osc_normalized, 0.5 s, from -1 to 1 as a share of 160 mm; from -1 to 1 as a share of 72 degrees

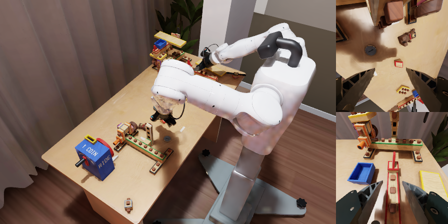R 543 -439 52, 71 0 -70, -1 -100 0, 48. L 422 100 101, 22 -31 -92, 93 -23 30, 75. Camera -79 816 1036, 39 -58 -71, -83 -56 0

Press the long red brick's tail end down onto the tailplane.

[0.184, -0.006, -0.157, 0.025, 0.001, 0.007, -0.22, -0.006, 0.004, -0.003, 0.000, 0.000, 0.000, -0.88]
